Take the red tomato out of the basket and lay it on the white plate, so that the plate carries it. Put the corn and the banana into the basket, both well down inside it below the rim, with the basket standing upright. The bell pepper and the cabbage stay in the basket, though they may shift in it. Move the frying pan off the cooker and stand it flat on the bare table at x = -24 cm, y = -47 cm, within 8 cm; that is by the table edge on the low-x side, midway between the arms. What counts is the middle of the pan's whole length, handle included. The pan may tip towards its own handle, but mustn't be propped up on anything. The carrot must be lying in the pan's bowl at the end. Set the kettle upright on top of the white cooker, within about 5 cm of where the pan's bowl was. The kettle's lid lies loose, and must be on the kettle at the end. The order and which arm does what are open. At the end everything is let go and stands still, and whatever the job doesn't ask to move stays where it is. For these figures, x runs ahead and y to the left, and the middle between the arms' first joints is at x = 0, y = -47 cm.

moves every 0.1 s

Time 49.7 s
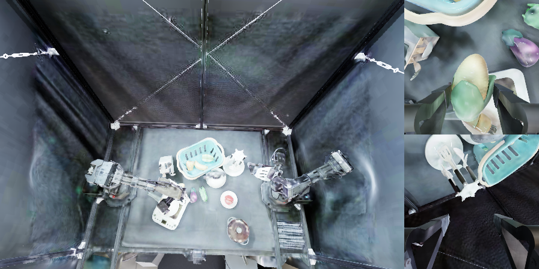C564 R569738328462563568412452495064 L473778300486596522572526436047

R499497501 L501491501500499500490
R498497500 L501484502
R499497501 L505475509499493499490
R499496501 L510469517498488497490
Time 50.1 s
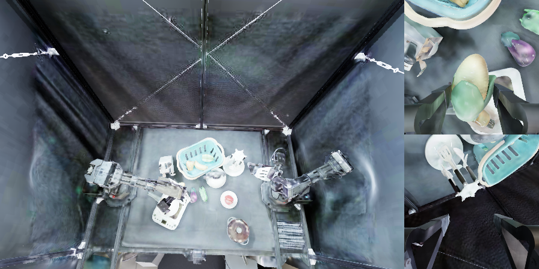C564 R569738328462563568412452495064 L475772301486597522575525438047

R500497501 L518473533496480495490
R499497501 L525479547496473494490
R499497501 L530492556495469494490
R499497501 L533503561495468494490
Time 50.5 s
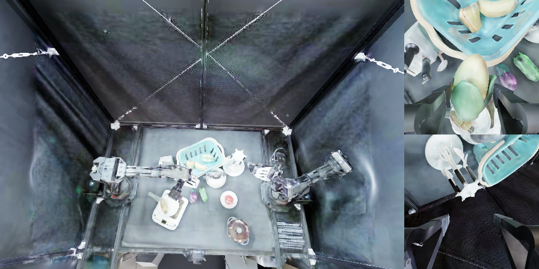C564 R569738328462563568412452495064 L484764316489599513592515464047

R499497501 L534510560494468494490
R499497501 L535514560494468494490
R499497501 L534517557495469493490
R499497501 L532521555495470493490
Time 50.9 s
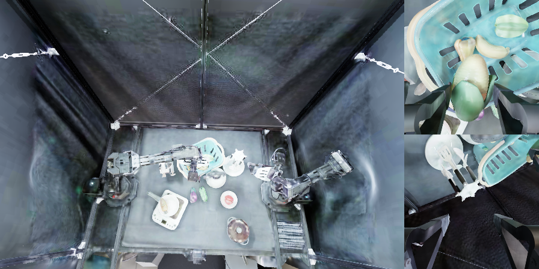C564 R569738328462563568412452495064 L496768335494600504600506501047

R499496501 L528528547495475494490
R499498500 L524534541496479495490
R499497501 L515540527497487497490
R499497501 L508545513498494499490
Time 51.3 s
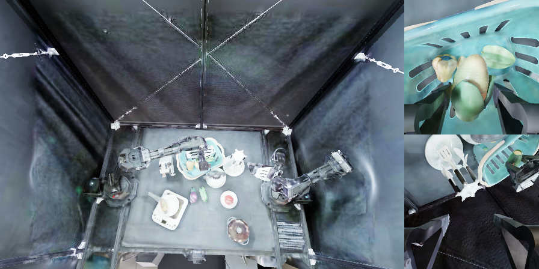C564 R569738328462563568412452495064 L503779347500600500597501522047

R499497501 L503542505
R499497501 L499542501
R499497501 L497536501
R499497501 L496532501
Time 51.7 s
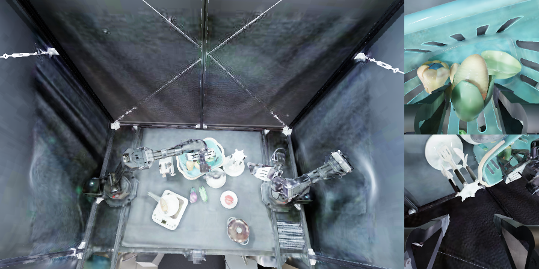C564 R569738328462563568412452495064 L504791347500600499597500523047

R499497501 L496526501
R499497501 L497520500
R499497501 L497513502
R499498501 L496511501
